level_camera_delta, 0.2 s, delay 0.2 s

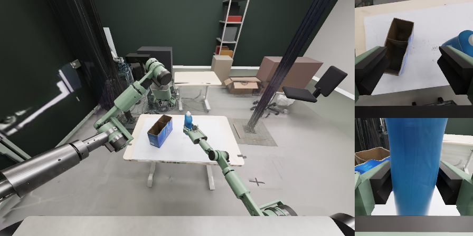R 84 650 662, -32 22 92, 94 -1 33, 45. L -76 451 653, 7 89 46, 99 1 -17, 59. Base. Camera 867, 0 65 76, 100 0 0

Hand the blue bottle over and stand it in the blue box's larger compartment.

R420471504496506504483 L540486498500500499499 B500500500
